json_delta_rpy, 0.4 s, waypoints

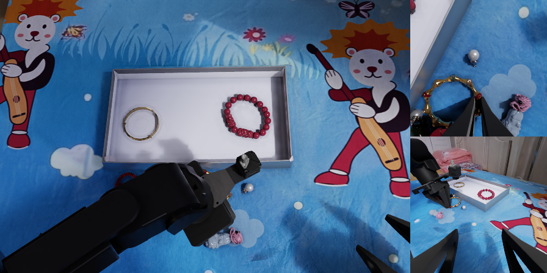R 428 -245 97, 69 70 -18, 71 -70 0, 55. L 483 -31 14, 20 -31 -93, -85 -53 0, 8. Camera 292 -60 681, 42 7 -90, 6 -100 -5

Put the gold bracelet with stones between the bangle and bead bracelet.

{"right": {"position": {"x": 0.2, "y": -0.2, "z": -0.2}, "rotation": {"roll": 0.1, "pitch": 0.1, "yaw": 0.0}, "grip": 0.57}, "left": {"position": {"x": 11.0, "y": -2.5, "z": 53.7}, "rotation": {"roll": -0.4, "pitch": -0.1, "yaw": 0.2}, "grip": 0.00}}
